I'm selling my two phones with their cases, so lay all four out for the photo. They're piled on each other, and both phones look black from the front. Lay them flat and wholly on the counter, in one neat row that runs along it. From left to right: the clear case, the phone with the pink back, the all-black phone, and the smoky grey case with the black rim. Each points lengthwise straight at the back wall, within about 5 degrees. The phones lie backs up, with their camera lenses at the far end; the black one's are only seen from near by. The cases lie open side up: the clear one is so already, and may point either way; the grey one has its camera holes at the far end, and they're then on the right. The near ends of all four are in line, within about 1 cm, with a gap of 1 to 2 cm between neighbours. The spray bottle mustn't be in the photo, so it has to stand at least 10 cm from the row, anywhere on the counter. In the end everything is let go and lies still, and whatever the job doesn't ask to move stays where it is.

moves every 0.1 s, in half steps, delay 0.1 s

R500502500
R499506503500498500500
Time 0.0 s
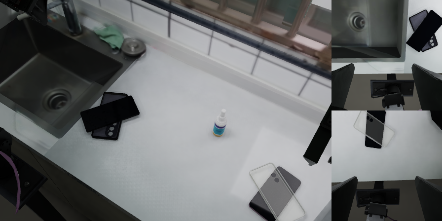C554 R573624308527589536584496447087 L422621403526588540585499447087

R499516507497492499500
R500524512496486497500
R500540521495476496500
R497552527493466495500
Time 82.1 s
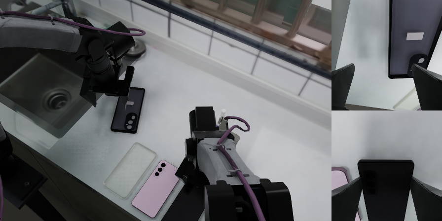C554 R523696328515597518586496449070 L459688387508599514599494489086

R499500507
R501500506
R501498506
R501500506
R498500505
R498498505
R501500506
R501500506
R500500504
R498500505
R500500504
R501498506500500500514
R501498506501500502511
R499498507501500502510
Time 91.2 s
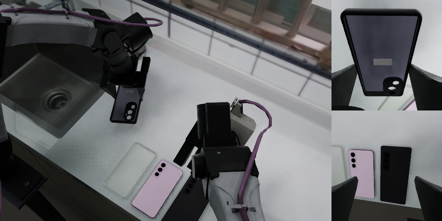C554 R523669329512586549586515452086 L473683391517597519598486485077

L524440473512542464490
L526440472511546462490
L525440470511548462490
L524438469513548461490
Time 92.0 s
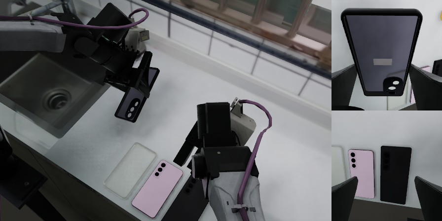C554 R523669329512586549586515452086 L481671386556581517575459448077

L519432469514548458490
L519432472515548457490
L518430470515548457490
L517430468515548457490
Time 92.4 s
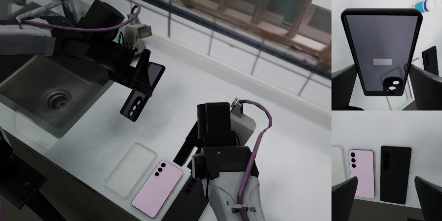C554 R523669329512586549586515452086 L486665383573567509554450432077

L516428466515548457490
L515428464515548457490
L515428464515550457490
L512428464517550456490
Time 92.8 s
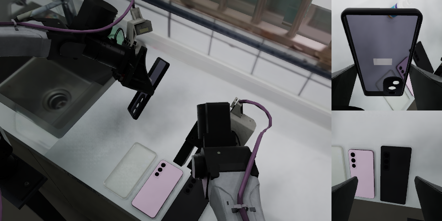C554 R523669329512586549586515452086 L490658381586551497530447421077

L510428465517548456490
R499498503 L509432463518548458490
R500498504499502503500 L508434461516548459490
R500494509505504509500 L507438464516548459490
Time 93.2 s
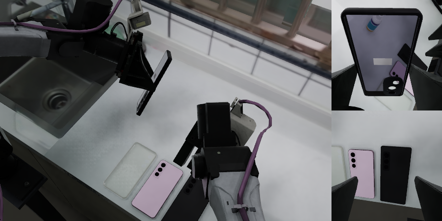C554 R523669329512586549586515452086 L494649378593533483502451413077

R498488517508504514500 L506446465514548463490
R498480526514508525500 L504452466513548465490
R496474530518510533500 L505450468514548463490
R494468535523510542500 L506446469515546462490
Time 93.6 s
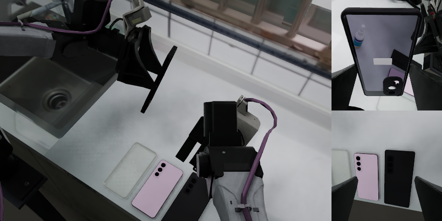C554 R524667332509584553584523451086 L498643374593517466475460412077

R490464535523508547500 L505450468513546465490
R485462536525506550500 L503466464509542475490
R482460537525504553500 L504478461505538481490
R481460536524500555500 L505494463504530486490
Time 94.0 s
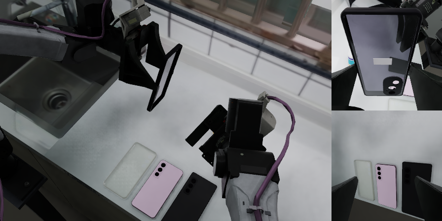C554 R525662340496576565574546451086 L500639371587504451453473416077

R480458538524498555500 L506506460501526490490
R480462538522496556500 L503514464500520496490
R477466538519492556500 L499524469496516502490
R479466537518490557500 L496518477497512504490
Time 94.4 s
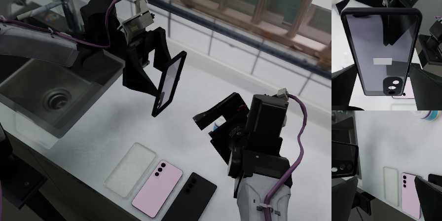C554 R525655348481560578559570461086 L503641367582499442443479420077

R480462538518486557500 L496510484499510503490
R481460540516482558500 L494500489507508496490
R481460540516480558500 L493500492511506491490
R482456542513476557500 L493498492530506476490
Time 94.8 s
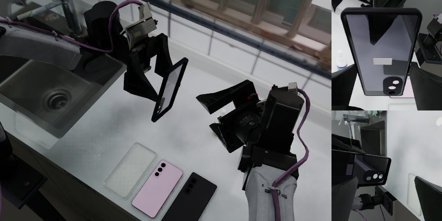C554 R524648358465540585542587476086 L503643365580500441442477422077

R483450544512472555500 L493498492548506462490
R486444549512466551500 L493492492578506439490
R491428555514462547500 L494484494601504422490
R490434551511462540500 L494474494618504408490
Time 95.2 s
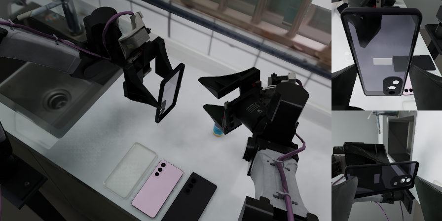C554 R523642367447520583523597491086 L503647365580501440440502420077

R487448543506462536500 L496462497629502399490
R481474531501466527500 L497462499632502395490
R474494523495468521500 L498464501634502394490
R473510513494476515500 L498466501615500409490
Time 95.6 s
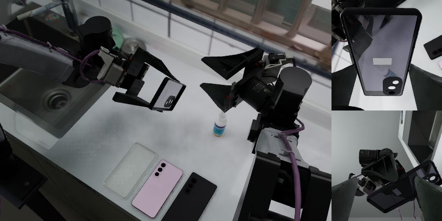C554 R522637375434504575509600502086 L503646364579501439454567442077

R471514505496480509500 L497464499592500426490
R471512502497484506500 L496466497571500443490
R476512502497488504500 L496470497556502453490
R483508502496492502500 L496474497539502467490
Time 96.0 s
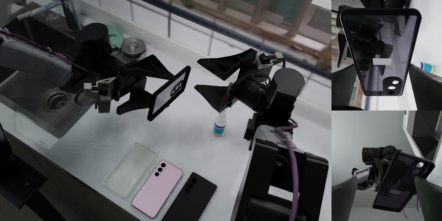C554 R519639376428502569504600501086 L503644365579501439482596478077

R484510504496494502500 L497482495529502475490
R484514504496494502500 L497488495523502480490
R483518502496492502500 L497492495524502482490
R483520502496494502500 L498494496521502484490
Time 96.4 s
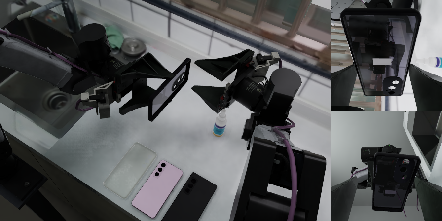C554 R517640376427502568504600501086 L503642364579499439494600492077

R485518502496494502500 L498496496517502489490
R485518502496494502500 L498498496510502492490
R488518500495494503500 L498498496506502494490
R489516501495496503500 L498498496
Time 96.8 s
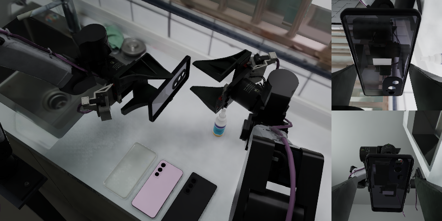C554 R517641376426502567504600502086 L503641364580499439499600498077

R490514499495496503500 L498498496
R490514499495496503500 L498496496
R490514499493496504500 L498496496
R491512500495496503500 L497496495
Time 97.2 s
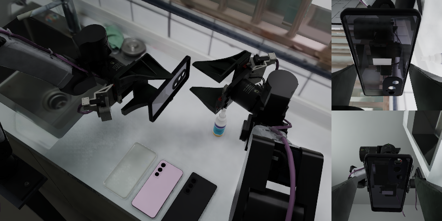C554 R516641376426502567504600502086 L503642364580499439500600498077

R491512500495496503500 L497496495
R491512500495496503500 L498496496
R489512501495496503500 L498496496
R491512500494496501500 L498496496
R491512500494496501500 L496496497
R491512500495496503500 L498496496
R491510500 L498496496
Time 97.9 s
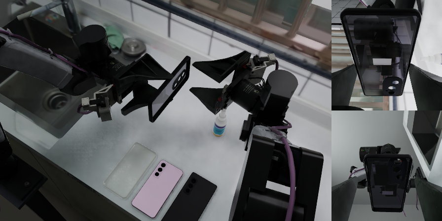C554 R516642376426502567503600501086 L503642364579499439500600498077

R489510501 L498496496
R491512500496496502500 L498496496
R491512500496496500500 L498496496
R491512500494496501500 L498496496
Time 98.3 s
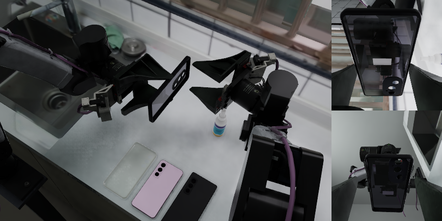C554 R516641376426502567504600502086 L503642364579499439500600498077

R491512500494496501500 L498496496
R491510500 L496496497
R491510500 L496496497
R491510500 L499496498
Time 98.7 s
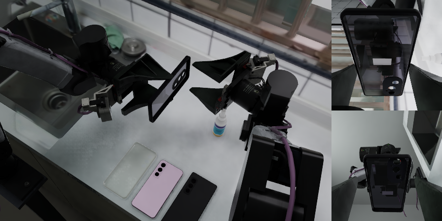C554 R516642376426502567503600501086 L503642364579499439500600499077

R487510501 L499496498
R484508500498494501500 L499496498
R478506498500492500500 L497496499
R474506498498492501500 L497496499
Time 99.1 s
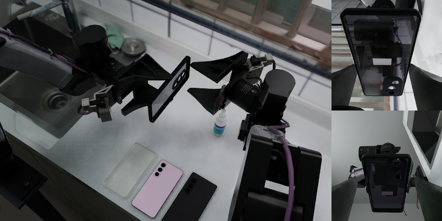C554 R515642376425503566503600500086 L503642364579499439500600499077

R477504499500492500500 L497496499
R478502498500494500500 L500496500
R481502499500494500500 L498496501
R481502499 L498496501
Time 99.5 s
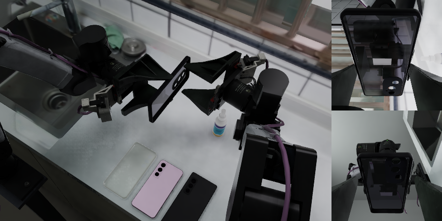C554 R511643376423503564503600500086 L502642364579499439500600499077

R481502499500494500500 L500496500
R484502500 L500496500
R487502501 L498496501
R491502500 L500496500
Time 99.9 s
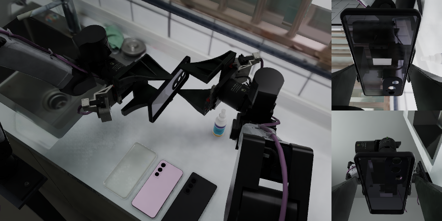C554 R509643375422503562503600500086 L502642364579499439500600499077

R494502501 L500496500
R496502502 L500496500
R496502502 L500496500
L498496501
L500496500
L500496500
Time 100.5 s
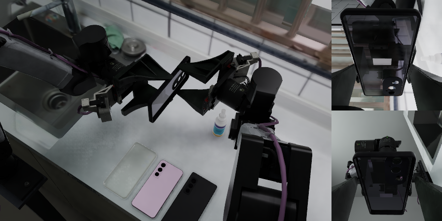C554 R508643375421503561503600500086 L502642364579499439500600499077

L500496500
L498496501
L498496501
L500496500
L500496500
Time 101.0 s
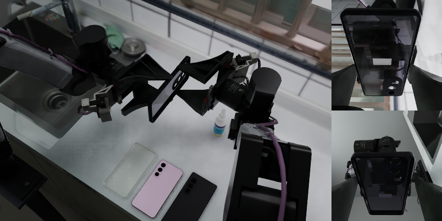C554 R508643375421503561503600499086 L502642364579499439500600499077

L500496500
R500498500500498500460 L498496501
R500498500500498500460 L498496501
R500500500500500500460 L500494500
R501500502500500500460 L500492500
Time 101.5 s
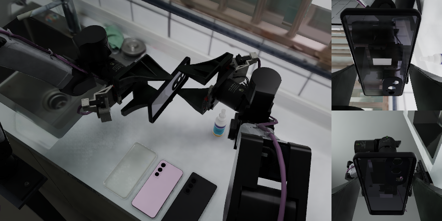C554 R508643375421503561503600499077 L502642364579500439500600499077

R501500502500500500460 L500492500
L500492500504500498514
L500492500504500498511
L500492500502500499510
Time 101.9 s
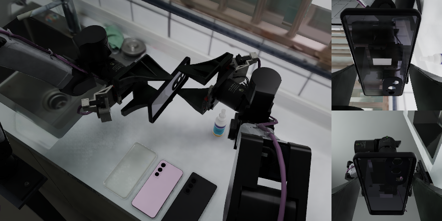C554 R508643375421503561503600499077 L502642364579500439500600499081

R500496500 L500490500
R500494500 L500490500
R500494500 L500490500
R503494501 L499490503
R504494500 L498490505
